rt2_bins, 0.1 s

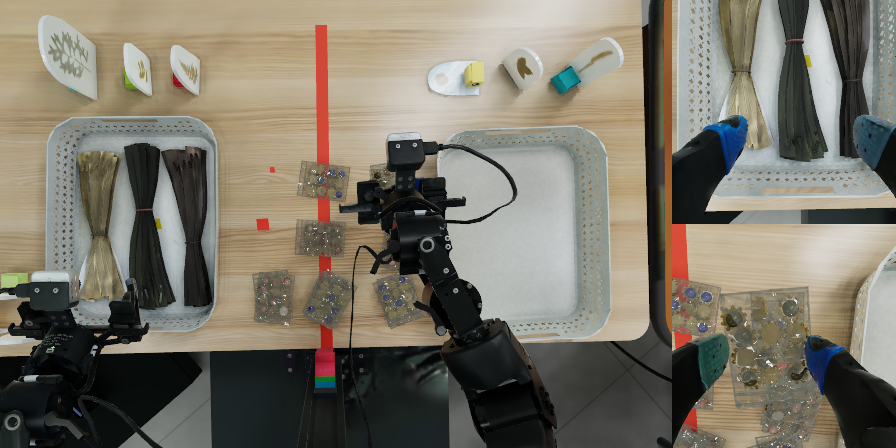R 356 -112 98, 40 2 -92, 4 -100 -1, 48. L 226 295 153, 57 -2 -82, -2 -100 1, 69. Camera 302 -13 855, 0 -1 -100, -3 -100 1

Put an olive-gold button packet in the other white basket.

0 126 114 128 129 128 125 239 128 128 128 128 128 128 68
